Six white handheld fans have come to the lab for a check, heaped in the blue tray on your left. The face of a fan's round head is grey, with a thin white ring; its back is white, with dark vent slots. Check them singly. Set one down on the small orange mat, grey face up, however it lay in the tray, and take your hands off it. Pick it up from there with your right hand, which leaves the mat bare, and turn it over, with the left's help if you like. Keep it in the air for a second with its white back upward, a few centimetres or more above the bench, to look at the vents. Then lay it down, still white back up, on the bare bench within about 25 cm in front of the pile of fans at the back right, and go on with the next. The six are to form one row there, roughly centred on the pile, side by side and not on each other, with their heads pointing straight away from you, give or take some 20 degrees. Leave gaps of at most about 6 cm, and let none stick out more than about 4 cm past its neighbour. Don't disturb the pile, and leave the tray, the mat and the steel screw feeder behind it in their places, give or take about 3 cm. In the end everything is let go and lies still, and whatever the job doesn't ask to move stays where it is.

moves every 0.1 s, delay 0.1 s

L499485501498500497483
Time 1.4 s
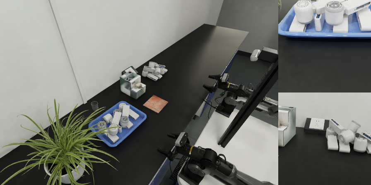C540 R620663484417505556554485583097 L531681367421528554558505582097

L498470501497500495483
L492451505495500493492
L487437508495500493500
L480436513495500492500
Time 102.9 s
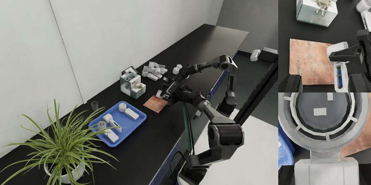C540 R544688461439572467573567512044 L546656435458552574566461565040

R501478498480514508490 L520500521499505500500
R500483496483510506490 L517498517500504500500
R500485495485508506490 L515497514500504500500
R500486496486506505490 L513496511500503500500
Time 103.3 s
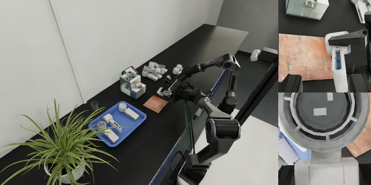C540 R544683464429564470568573493044 L551658441461553575569463562040

R501486494486505505490 L513496511
R501487494487504505490 L512496509501502500500
R500489492488503504490 L510496507
R500489492489503504490 L508495506501502500500
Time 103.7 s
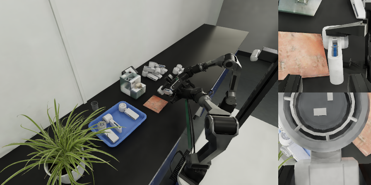C540 R544680466425559472565574483044 L555659444463554576571464560040

R500489493489503504490 L508494506
R500488493488503505490 L509494507
R500489493488502505490 L509494506501502499500
R500490491490500504490 L506493504
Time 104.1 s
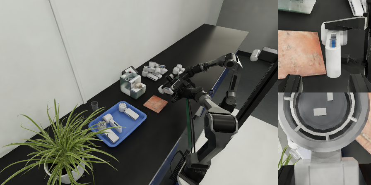C540 R544679468422556474562575477044 L557660446465555576572464560040

R499492489491499503490 L504493502
R499492487492498503490 L504493501
R499493487492497503490 L504493501
R499493486492497503490 L503493501
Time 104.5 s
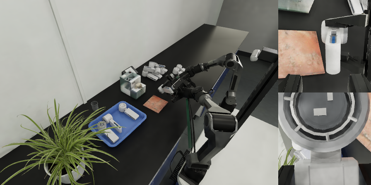C540 R544678468421556475561575475044 L557659446465555576572464559040

R500494487493497502490 L503494501
R500496489494497501490 L502495500
R500497492496497501490 L501496500
R500498495497498501490 L500497499
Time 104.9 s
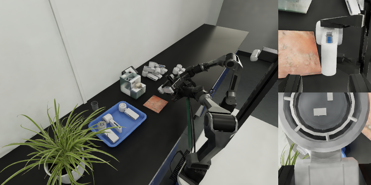C540 R544677465421553470560575473044 L558659446465554576572463559040

R500499498 L500498499
hold
hold
hold
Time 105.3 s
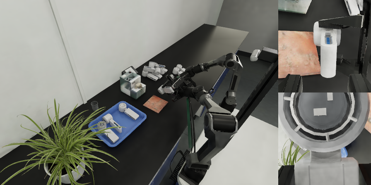C540 R544676464420552469560575472044 L558658446465554577572463559040

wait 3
L497504509
L495507518
L492512527
L490514530
L492511525
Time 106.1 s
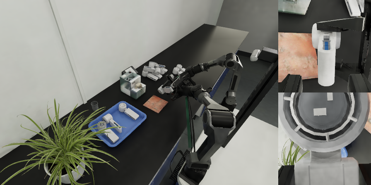C540 R544676465420552469560575472044 L556661452465555576572464559040

L493509521502501499500
L493507519
L493506517
L495503514
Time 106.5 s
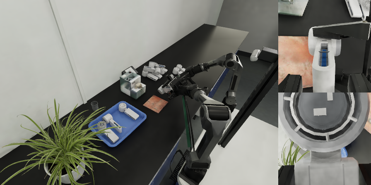C540 R544676465420552469560575472044 L554665458465555576572464559040

L495502511
L496502510
L495502509
L496501508
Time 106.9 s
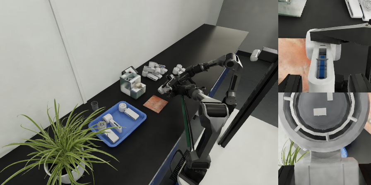C540 R544676465420552469560575472044 L553667461466555576573464559040

L496499505502500499460
L497497503502500499460
L498496502502500499476
R500500498 L500495503502500499481
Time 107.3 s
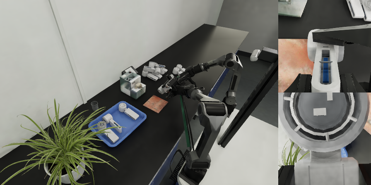C540 R544676465420552469560575472044 L552668461465555576572464559020

R500500498 L500495503502500499481
R500500498 L500496502502500499481
R500500498500500500540 L500499501
R500500498500500500540 L500501499500500499490
R500501499500500499533 L499502498
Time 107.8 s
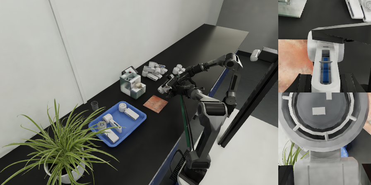C540 R544676465420552469560575471070 L552668462466554577572462558020

R500501499500500499513 L498503497493510514490
L498502497487519528490
L499502497481529543490
L499502497478534552490
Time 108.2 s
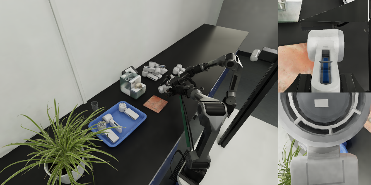C540 R544676464420552468560575471083 L552668462467554577588487546020

L499502497476537556490
L500502497475538558490
L501502497475539558490
L500502497475539558490
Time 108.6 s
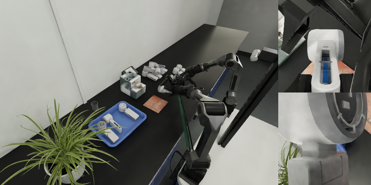C540 R544677464421552468560574471083 L551668462468555577586551500020

L500502497475539558490
L501502497475539558490
L501503497475539558490
L501503497475539558490
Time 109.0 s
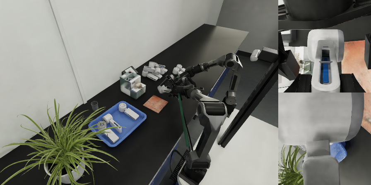C540 R544676464421552468560574471083 L550668461468555577529583452020

L502503497475539558490
L502502497475539558490
L502502497477536554490
L502502496478533550490
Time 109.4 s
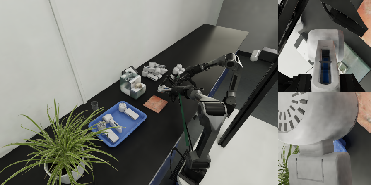C540 R544676464421552468560574471083 L549668462468556576454561435020

L502502496486521532490
L502502496492511516490
L501502496497503505490
L502501497
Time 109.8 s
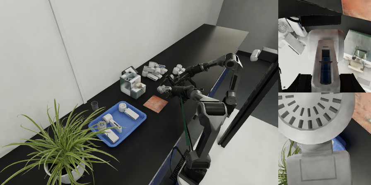C540 R544676464421552469560574471083 L549668462467557576428537441020

L502501497
L502501497
L501501497
L501500498
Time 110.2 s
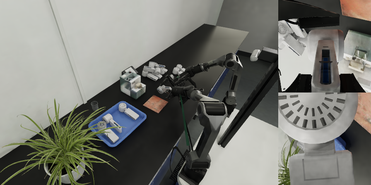C540 R544676464421552469560574471083 L550668461467557575428536441020

L500499498
L499498499
L499499499
L499499499
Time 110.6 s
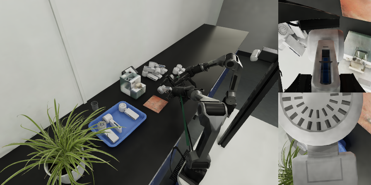C540 R544676464421552469560574471083 L550668461468557576428536441020

hold
hold
hold
hold
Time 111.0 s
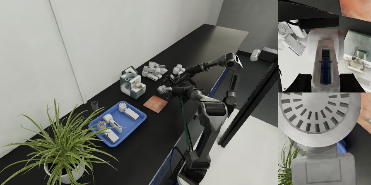C540 R544676464421552469560574471083 L550668461467557575428536441020

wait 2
R500500504
R500500508
R500500507500500500460
R500501505500500500460
R501502502499500500460
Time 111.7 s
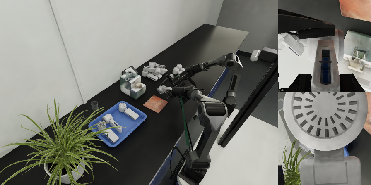C540 R544676466420552470560575472049 L550668461467557575428536441020

R501503501499500499460
R501502502499500500460
R501502502499500500460
R501501502499500500460
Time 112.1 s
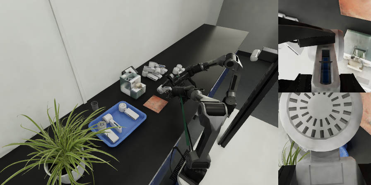C540 R544676466420552469560575472044 L549668461467557575428536441020

R501501502 L501501501500501500516
R500501502 L501501501500501500516
R500501502 L501501500500501500512
R500498498
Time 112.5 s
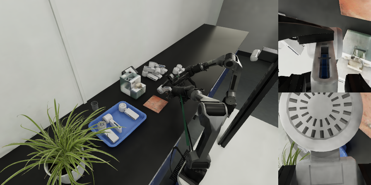C540 R544677467421553469560574471044 L549668461467557575428537441035

R500497497
R500497497
R500497497 L503495493
R500498497 L506489485
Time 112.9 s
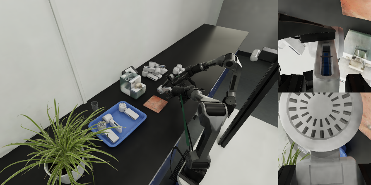C540 R544677467421552469560575472044 L550666460468556576427537442035

R501500506505498500490 L508485478500498499500
R502503515511496500490 L506485473500495496500
R503506528517494499490 L497493479501489491500
R504507537521493499490 L489500488502485487500
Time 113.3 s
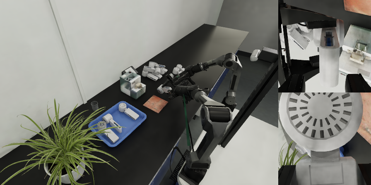C540 R545678470422555470561577480044 L553660454467555577430541441035

R506510541522493498490 L485506494504483483538
R507512542522493497490 L483506497505482482538
R508512542521493497490 L481506500506481482523
R509511543521494497490 L479506501506480482505
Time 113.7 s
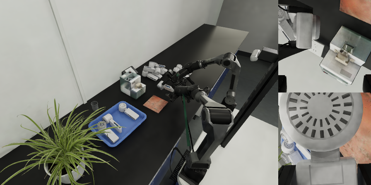C540 R547681482425562476563577503044 L549660452464557574449555434072

R510510544521494496490 L479507501506480481500
R510510545521495496490 L479508501506480481500
R511509545521495496490 L479509501506480482500
R512509546520496496490 L479509502507480482500
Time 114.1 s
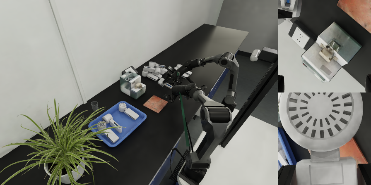C540 R551684494429569483565572524044 L544661452460558571474567431072

R513508546520496495490 L479509502507480482500
R514507546520496495490 L479508502507480482500
R515507546520496494490 L479508501508480483500
R516506547520497494490 L479508500508480483500
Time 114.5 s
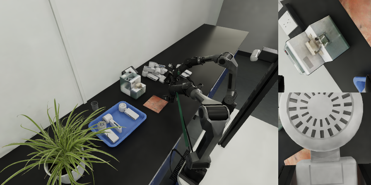C540 R557688508435576491566562543044 L538663452456559568504576436072

R517505548519497494490 L479509500508480483500
R517504548519497495490 L479508501508480484500
R518503548519497494490 L479508501509480483500
R518503548520497494490 L479508500509480483500
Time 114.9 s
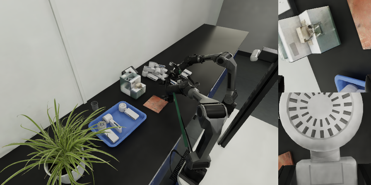C540 R562690517441580496566552555044 L533664452453560564526579445072

R519502548520497494490 L479508500509480484500
R520501548519497494490 L479508500509480484500
R521500549519498494490 L480508499510480484500
R521499549519498493490 L480507499510480485500
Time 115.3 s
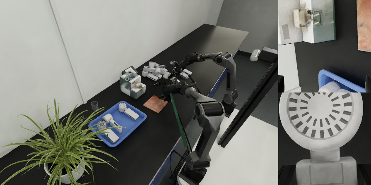C540 R570692530448585505565536567044 L527666452450562560551578463072

R522498548519498493490 L480507499510480485500
R523497548519498493490 L479507499510480485500
R524496548519498493490 L479507498511479485500
R524495548519497493490 L479507498511479485500
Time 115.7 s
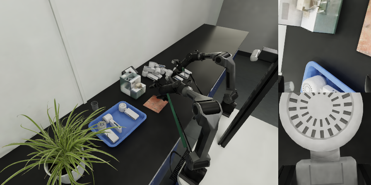C540 R577694539454588512564524573044 L522668452447563557567572482072

R521493544518498493490 L480507498511479486500
R519493541517498494490 L480507497511480486500
R517492538516499495490 L480507497511480486500
R516491536515499495490 L479507497511480487500
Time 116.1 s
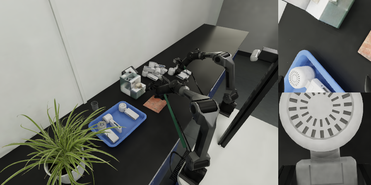C540 R584694548460590518561511578044 L517670451444564553578563506072

R511491530513500497490 L479507497512480487500
R505490524512501499490 L480507496512479487500
R501490520510501501490 L480506496512479487500
R500490519510501502490 L480505496512479487500
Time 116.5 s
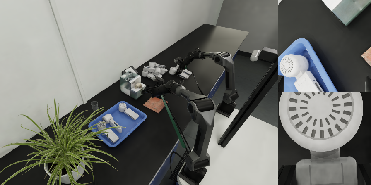C540 R587695551463591520560507579044 L511672451442565549581549531072

R500490519510502502490 L480506495512480488500
R500490519510502502490 L480506494512480488500
R499490517509502502490 L480506495512480489500
R499491514507502502490 L480505495512479489500
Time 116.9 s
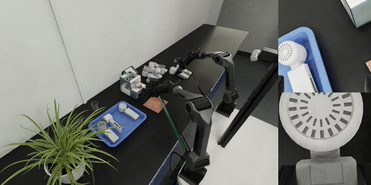C540 R587694554463590524560503580044 L506674449440567544576532556072

R499493509505502502490 L480505494512479489500
R499494506503501501490 L480505494513479489500
R499496503 L480506493513479489500
R499496501 L480506493513479490500
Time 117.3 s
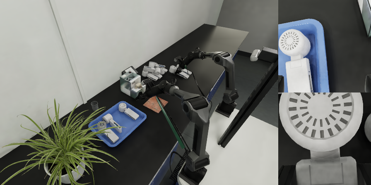C540 R587693556463589527561501579044 L501676448439568540566517573072

R499498500 L480505493512480490500
R499498500 L481505493512480490500
R499498500 L481505492513479491500
L481505492513479491500
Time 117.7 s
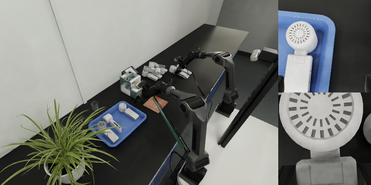C540 R587693556463589528561501579044 L496678447438569536549499587072

L481505492513479491500
L481503492511481492500
L485502493508485494500
L488501494507488495500
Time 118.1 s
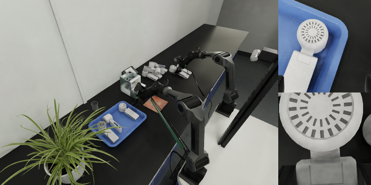C540 R586693556463588528561501579044 L491680445437571531529484594072

L489501494506489496500
L489501494506489496500
L489501494506489496500
L489501494507489496500
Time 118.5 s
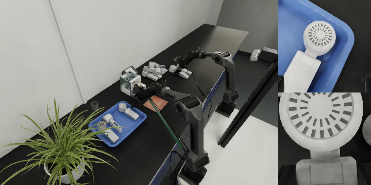C540 R586693556463588528561501579044 L488680444437572529518477596072

L490501494505491497500
L492500495503494499500
L495498497502497500500
L496498497
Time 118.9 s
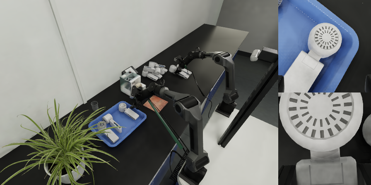C540 R586693556463588528561501579044 L487681443437572528510472596072

L496497497
L496497497
L497498498
L498498499
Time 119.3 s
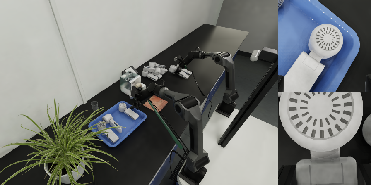C540 R586693556463588528561501579044 L486681443437572527509472596072

L499498499
L499498500
hold
hold
